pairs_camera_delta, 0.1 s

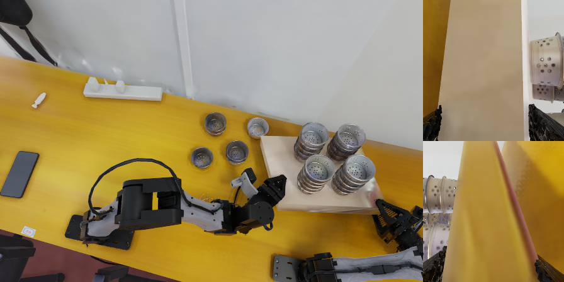R 479 191 861, -46 -69 56, 14 56 81, 56. L 201 127 901, 65 -51 57, 29 -52 -80, 60. Camera 946, 0 -42 -91

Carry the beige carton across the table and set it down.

R: position x=+2 y=+3 z=+6 rotation rx=-0.1 ry=+2.4 rz=-2.2 grip=-10 | L: position x=+2 y=-1 z=-5 rotation rx=+0.0 ry=+0.9 rz=+0.8 grip=-11
